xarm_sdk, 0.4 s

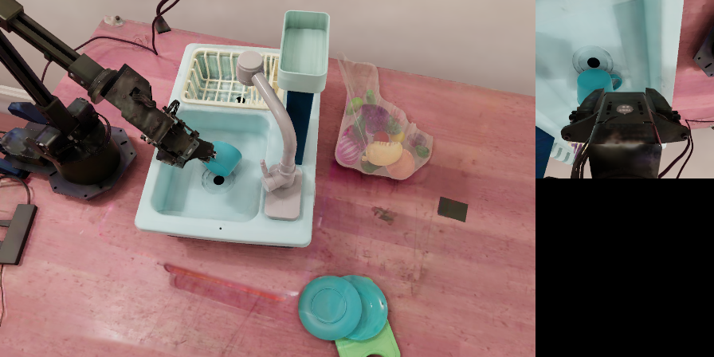R 211 12 122, -5 41 -91, -99 7 8, 53. Camera 419 -315 663, -12 48 -87, 97 24 0
arm.set_servo_cartesian([210.8, 11.8, 122.3, 174.7, 23.8, -95.9])
arm.set_gripper_position(839)

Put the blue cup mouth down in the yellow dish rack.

arm.set_servo_cartesian([230.0, -11.4, 113.6, 178.5, 40.5, -97.7])
arm.set_gripper_position(850)
